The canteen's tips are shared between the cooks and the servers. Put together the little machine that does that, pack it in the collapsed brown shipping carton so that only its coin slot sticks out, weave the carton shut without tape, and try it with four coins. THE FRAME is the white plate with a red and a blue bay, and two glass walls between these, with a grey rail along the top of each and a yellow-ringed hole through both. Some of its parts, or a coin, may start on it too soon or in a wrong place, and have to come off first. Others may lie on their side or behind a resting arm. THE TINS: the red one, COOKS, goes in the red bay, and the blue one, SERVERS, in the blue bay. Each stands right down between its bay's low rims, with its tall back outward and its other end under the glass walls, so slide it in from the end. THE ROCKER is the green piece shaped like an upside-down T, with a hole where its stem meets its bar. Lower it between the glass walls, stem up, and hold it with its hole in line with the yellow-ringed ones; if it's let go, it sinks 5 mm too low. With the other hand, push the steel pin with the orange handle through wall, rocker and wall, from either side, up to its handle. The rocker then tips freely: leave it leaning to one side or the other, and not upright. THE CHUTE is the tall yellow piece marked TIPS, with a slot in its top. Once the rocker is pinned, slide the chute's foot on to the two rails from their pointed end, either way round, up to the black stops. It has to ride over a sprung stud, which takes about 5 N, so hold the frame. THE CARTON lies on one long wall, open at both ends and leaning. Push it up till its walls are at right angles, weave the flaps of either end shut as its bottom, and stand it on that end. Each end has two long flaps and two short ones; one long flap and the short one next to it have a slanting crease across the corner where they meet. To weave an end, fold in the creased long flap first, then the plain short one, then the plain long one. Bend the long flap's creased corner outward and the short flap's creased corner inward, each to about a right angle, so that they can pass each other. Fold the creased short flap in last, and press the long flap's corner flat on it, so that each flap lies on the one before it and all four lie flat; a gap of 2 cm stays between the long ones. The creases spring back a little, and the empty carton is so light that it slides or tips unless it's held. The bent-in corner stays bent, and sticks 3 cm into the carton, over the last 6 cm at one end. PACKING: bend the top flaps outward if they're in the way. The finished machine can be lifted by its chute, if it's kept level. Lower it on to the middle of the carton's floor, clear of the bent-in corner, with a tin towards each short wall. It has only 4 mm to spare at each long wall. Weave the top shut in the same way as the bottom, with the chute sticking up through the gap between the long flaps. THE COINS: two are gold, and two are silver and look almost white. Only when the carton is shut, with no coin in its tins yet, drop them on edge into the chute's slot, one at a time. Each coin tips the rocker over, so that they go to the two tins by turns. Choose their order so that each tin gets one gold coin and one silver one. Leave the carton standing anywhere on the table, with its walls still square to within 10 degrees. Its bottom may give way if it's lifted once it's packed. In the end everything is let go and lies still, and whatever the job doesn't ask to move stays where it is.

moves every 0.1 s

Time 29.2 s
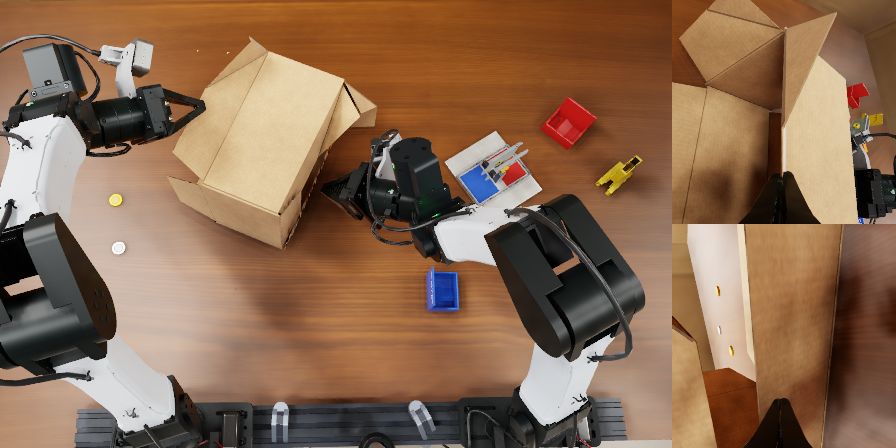C572 R495714335423554534550584478000 L456679357577545545560424473003

R552492542505495507500 L498511499498499504498
R547496545505494508500 L498511499498499504498
R544502544504493508500 L498511499497499504498
R544503544503494508500 L498511499497499504498
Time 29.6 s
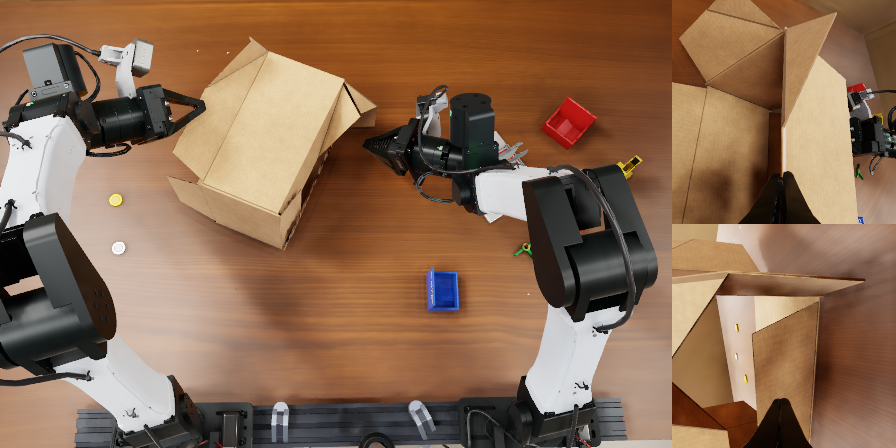C572 R514712357420546537542589481000 L456679357577545545560424473003

R542503548503495507500 L498511500498499504498
R541503551503497507500 L498511500498499504498
R516506543502498505500 L498511499498499504498
R492510532498499503500 L498511499498499504498
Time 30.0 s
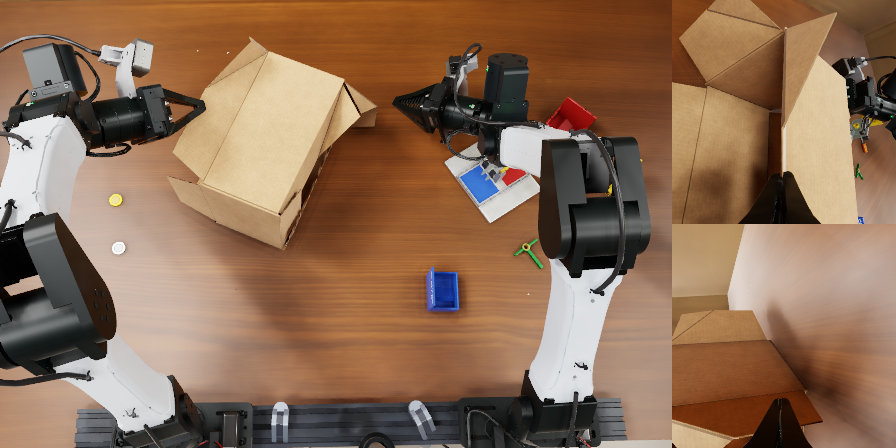C572 R524713376418541540538591485000 L456679357577545545560424473003

R477511515497498502500 L498511499497499504498
R471509505498498502500 L498511499497499504498
R476510499497499501500 L498511500498499504498
R483510498496500500500 L497511500498499505498
